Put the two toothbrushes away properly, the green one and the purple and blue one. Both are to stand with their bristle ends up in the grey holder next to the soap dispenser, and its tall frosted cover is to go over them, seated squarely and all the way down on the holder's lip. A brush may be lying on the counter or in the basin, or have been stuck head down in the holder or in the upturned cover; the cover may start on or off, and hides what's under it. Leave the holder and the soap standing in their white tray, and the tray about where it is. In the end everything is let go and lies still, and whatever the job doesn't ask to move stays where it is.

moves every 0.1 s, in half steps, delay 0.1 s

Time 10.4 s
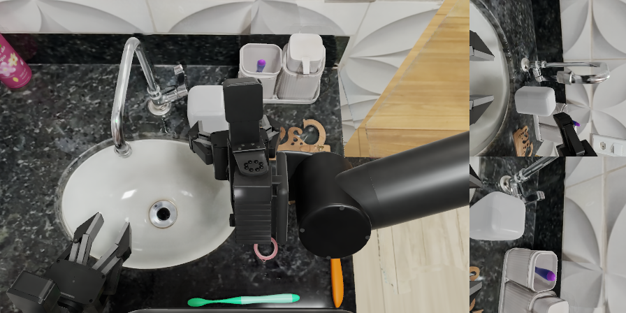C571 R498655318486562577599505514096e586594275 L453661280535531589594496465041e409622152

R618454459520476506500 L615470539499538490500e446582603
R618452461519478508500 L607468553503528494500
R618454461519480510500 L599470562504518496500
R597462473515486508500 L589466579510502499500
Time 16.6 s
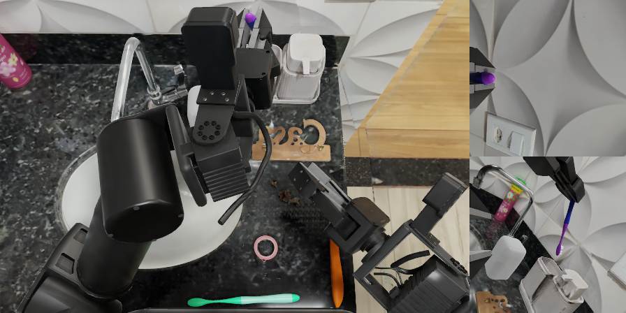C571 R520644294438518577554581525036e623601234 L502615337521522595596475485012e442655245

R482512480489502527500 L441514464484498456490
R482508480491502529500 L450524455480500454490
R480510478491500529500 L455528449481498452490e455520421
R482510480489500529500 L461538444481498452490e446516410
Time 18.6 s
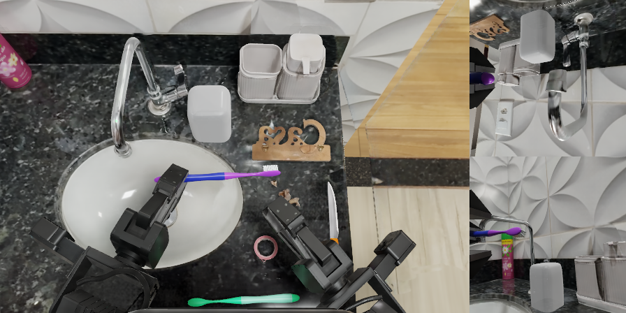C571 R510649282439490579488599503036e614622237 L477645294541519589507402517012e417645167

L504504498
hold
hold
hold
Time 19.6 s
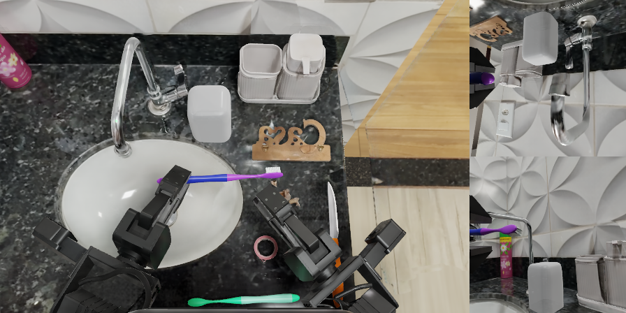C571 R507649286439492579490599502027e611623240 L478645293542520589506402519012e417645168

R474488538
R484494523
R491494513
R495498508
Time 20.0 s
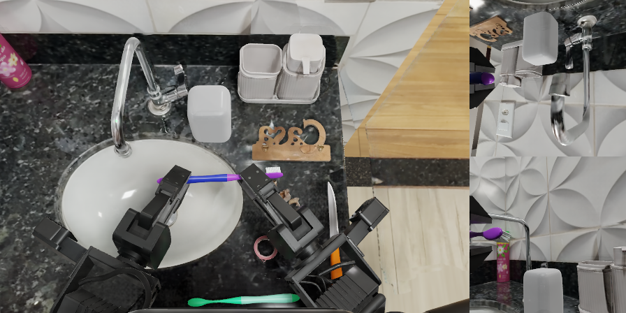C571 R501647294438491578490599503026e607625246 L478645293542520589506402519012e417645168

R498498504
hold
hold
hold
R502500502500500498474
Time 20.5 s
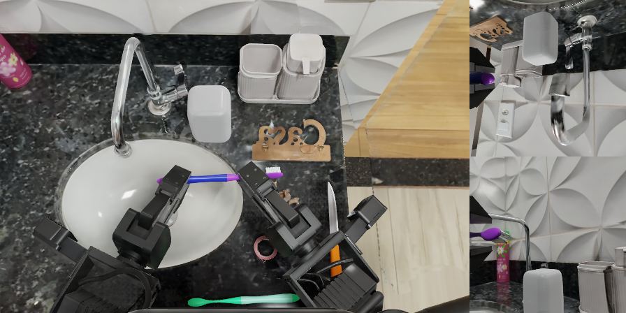C571 R500646294438491578490599504026e606625246 L478645293542520589506402519012e417645168

R502500500500500498474
R502500500500500500486
R500498500500500500494
R500498500500500500494
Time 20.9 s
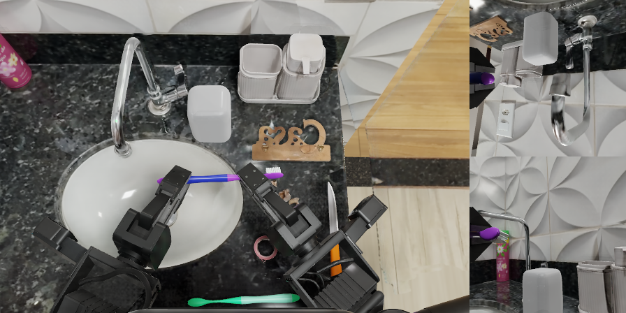C571 R500647294438492578491600503006e606625247 L478645293542520589506402519012e417645168

R500498500500500500494
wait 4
L500500500500500500524
L500500500500500500524
L493496487500500500519
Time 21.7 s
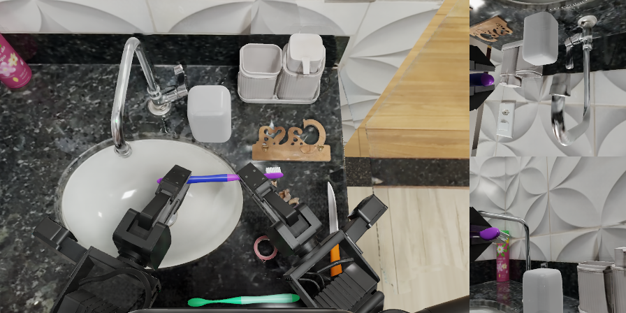C571 R500646294438492578491600503006e606625247 L478645293542520589506402519023e416644167

L487494473500500500505e468472481
L476490454500500502500e456446462
L472490441501500506500
R503490508499502490494 L459498448506496517500
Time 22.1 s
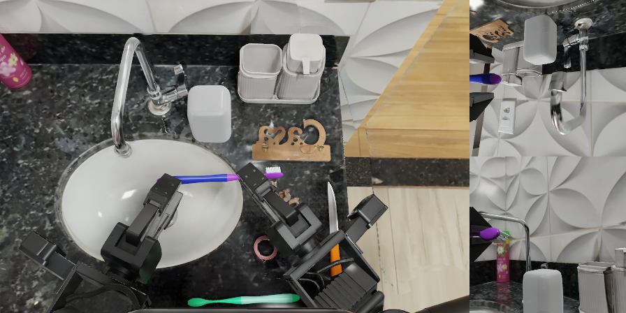C571 R500646294438492578491600503006e606624247 L474643287541519589507402517035e411637163

R505476515500502480494 L452508457511494527500
R504450522501498468494 L447512467517492536500
R507436531500498456494 L442514472518492540500
R508422537504498454494 L442518474518490542500
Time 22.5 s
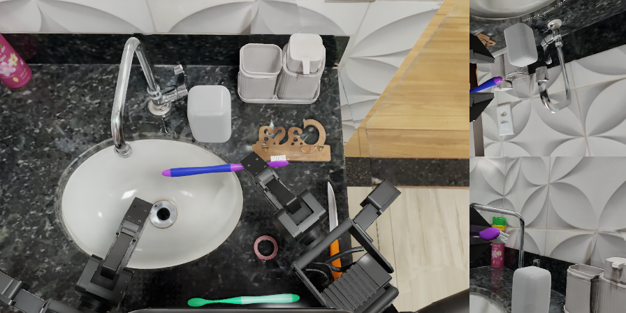C571 R502641298439506579511599501006e607616253 L463643280533515593528404506035e406623154

R506422537505498452494e504402537 L442516474520490542500
R508420539507498452494e513404515 L440516474518490540500
R514422542505502452494 L440518476518488540500
R512414543506500454494 L440516478520488540500
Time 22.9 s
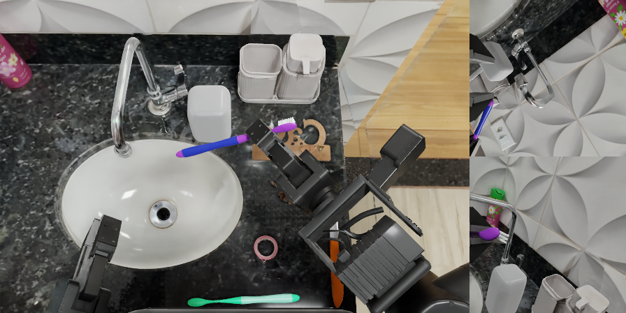C571 R504629305445529578546589500006e607596261 L451644276522508597557418494035e407614148

R506418543508498455494e509400489 L438516478520488542500e517488488
R507426549511500453494e501416490 L452514481517490534500
R507442553510500455494 L467512487512494523500
R503458557510498455494 L482506494505498511500
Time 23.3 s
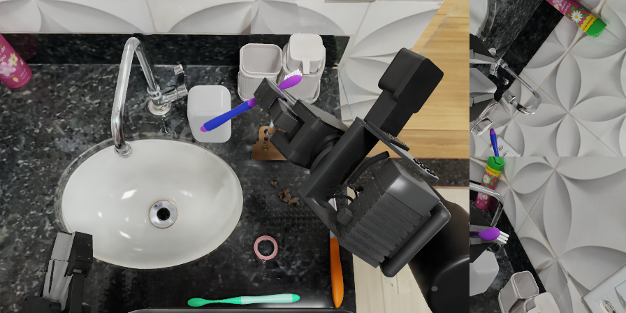C571 R507618314458545579575567502006e607576261 L440646272514498599577437488035e410612146

R498472560511498453494 L494500499
R496488564513498453494
R493502568513498453494
R493524572513498453494
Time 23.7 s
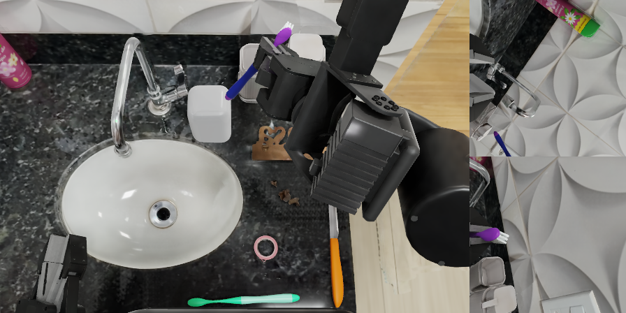C571 R507614326474551582593537507006e599563264 L438647271513497599579440488035e411612146

R491534573513498453494 Le487500507
R491542573513498451494 Le485500507
R489540575513496451494
R492534560510498461494e437500530
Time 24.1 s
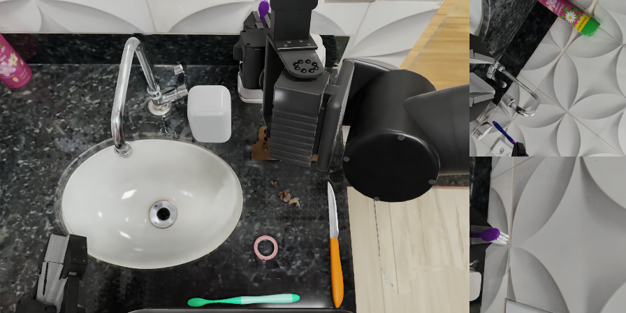C571 R505621342490550586599502510006e585557271 L439647271514497599579440487035e410612146

R496524544509498473494e456508522
R496518520501500488494
R498508504
hold
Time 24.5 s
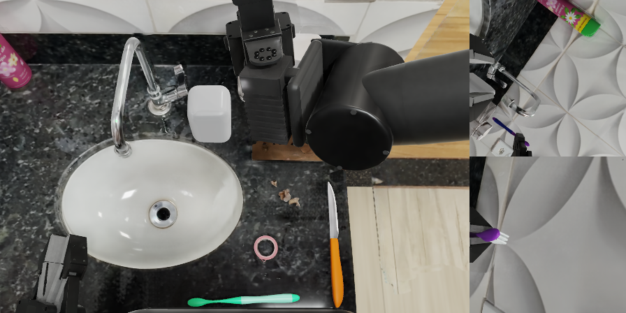C571 R504625349497547588598486511006e576557275 L439647271514497599579440488035e409612146

hold
hold
R500518500
R500532500
R500562498
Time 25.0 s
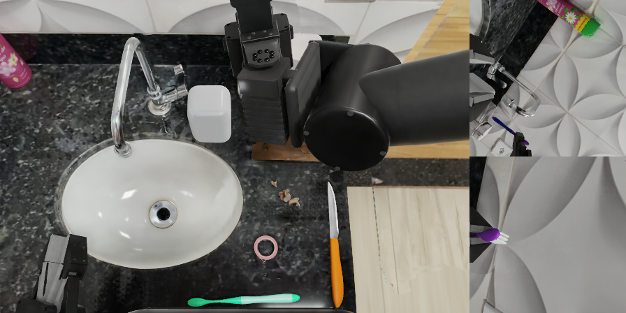C571 R504627349497547588598486511006e575559276 L439647271514497599579440488035e409612146

R498580498
R501594494
R501594494
R500584496e496568518
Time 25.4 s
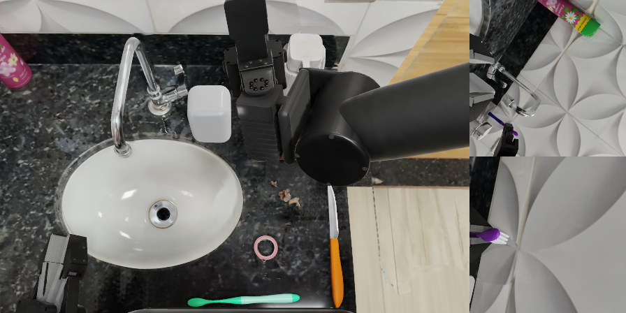C571 R503641349497547588598486511006e572568279 L439647271514497599579440488035e409612146

R500574496e501566512
R502556496
R502542498
R500526500
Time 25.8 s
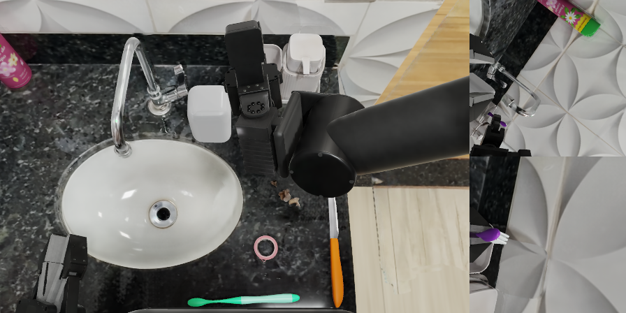C571 R503654349497547588598486511006e571578282 L439647271514497599579440488035e409612146

R500518498
R500508500
Re508510499
Re508508499
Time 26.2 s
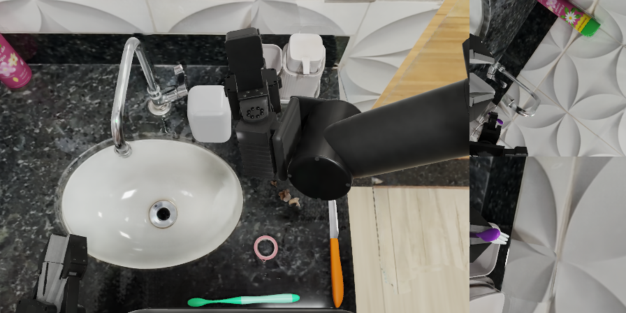C571 R503657349497547588598486511006e570581282 L439647271514497599579440488035e409612146

hold
hold
hold
R502498500500500500516
R500498500500500500516
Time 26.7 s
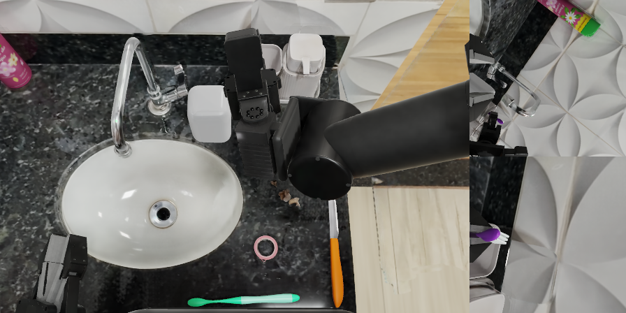C571 R503657349497547588598486511007e571582282 L439647271514497599579440488035e409612146

R500500500500500500513
hold
hold
hold
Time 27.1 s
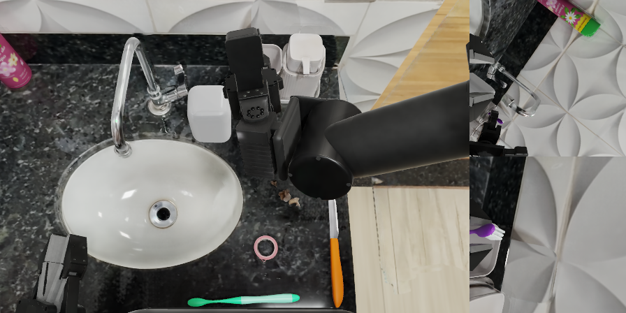C571 R503657349497547588598486511021e571581282 L439647271514497599579440488035e409612146

hold
R499492486
R501484474
R502472456500498500500
R506464442500496502500
R519464424493486505500
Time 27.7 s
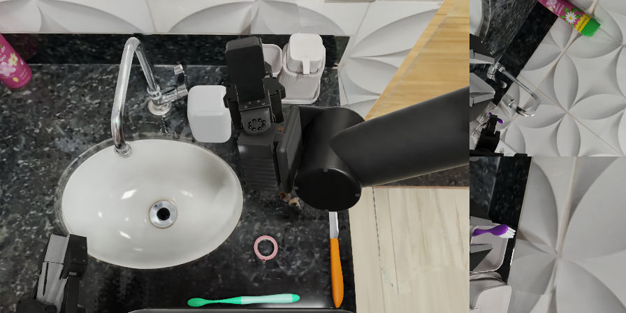C571 R504653342497548588598486512021e575578280 L439647271514497599579440488035e409612146

R535468411489478507500
R552470399487472511500
R559472387483466512500e644470401
R555478411485474509500e622480401
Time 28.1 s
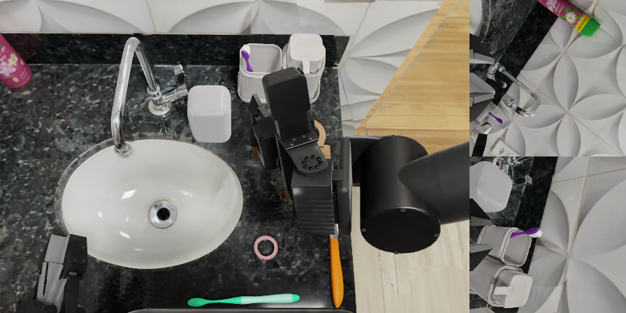C571 R510648321477554581595494532021e592571271 L439647271514497599579440488035e409612146

R542478440491484509500
R521488470497492506500
R511494493
hold
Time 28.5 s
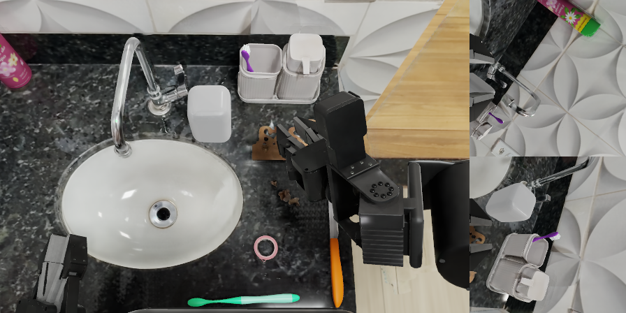C571 R517645310466557574591500542021e609569257 L439647271514497599579440488035e409612146

hold
hold
hold
R491508485497492494512
R485514470493484487512
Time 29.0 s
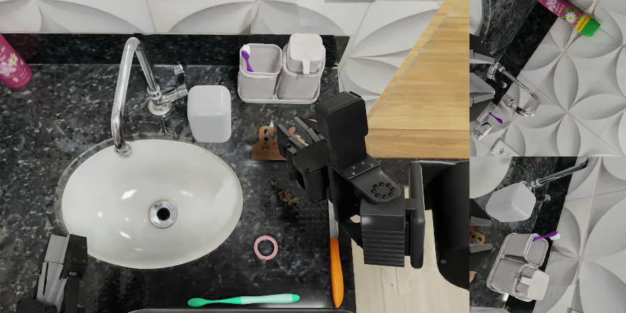C571 R517645310465558574590499543023e608568257 L439647271514497599579440488035e409612146

R473522449488474481508
R466528434484466474500
R463528430485462472500
R460526432487462473500
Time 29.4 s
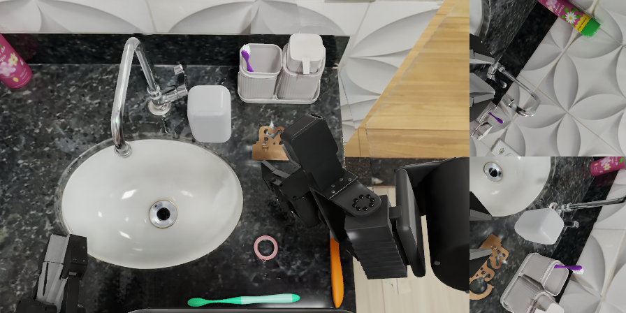C571 R512651298462571559579492560033e602562260 L439647271514497599579440488035e409612146

R460526432485462470500
R461528430485460470500
R460526434487460473500e420474534
R462530432485462472500e414482534
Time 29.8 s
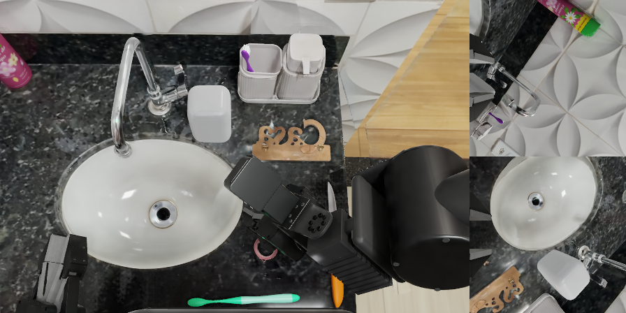C571 R505658283465585539557486581033e587553267 L439647271514497599579440488035e409612146

R459530430484462474500
R461532428485460472500
R461532428485462472500
R459532430485462472500e397524530
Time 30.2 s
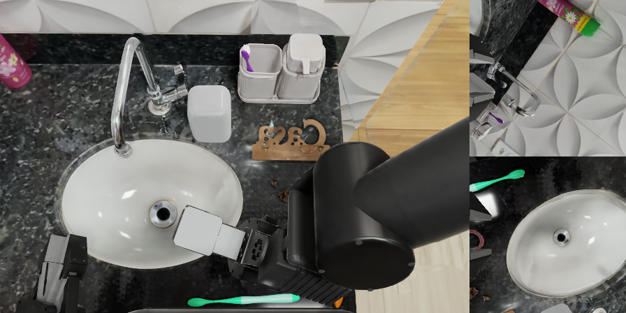C571 R498664268475595519530488595033e567550273 L439647271514497599579440488035e409612146

R461532428485460472500e403542529
R455532423482462474500
R464526440486470481500
R470518455489478487500e480622540
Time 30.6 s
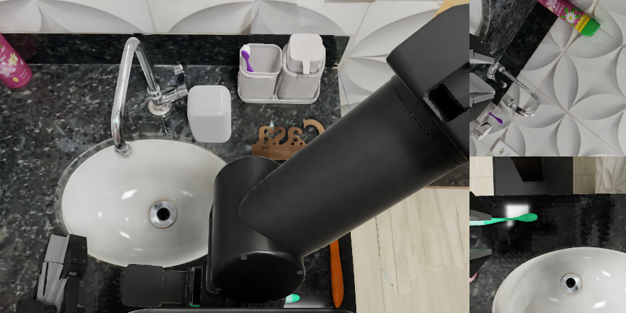C571 R491671254493600504501496600033e548556278 L439647271514497599579440488035e409612146

R481510470490490495500e499592528
R484506478492500501500
R494500497
hold
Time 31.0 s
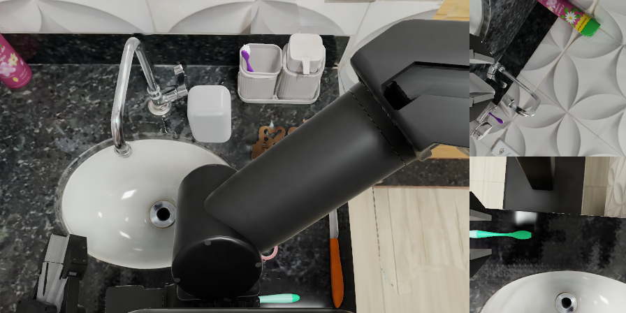C571 R489672250497600500495500600033e546570282 L439647271514497599579440488035e409612146

hold
hold
R498514500500500502492
R498530500500500502493
R500554496498502498495e505578513
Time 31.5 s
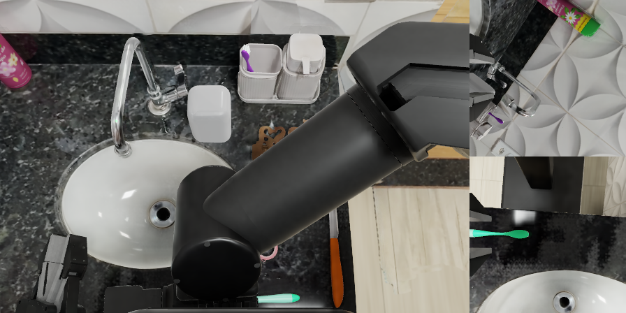C571 R488674250496600500495500600029e545572283 L439647271514497599579440488035e409612146

R498572496e505602513
R497566488
R501552490496502500500
R501532494e512558499
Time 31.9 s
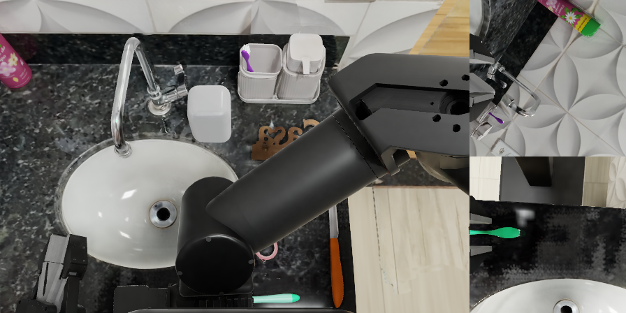C571 R487686250497600500495499600026e546586284 L439647271514497599579440488035e409612146

R501518494e516556498
R497508494
R498504496
hold
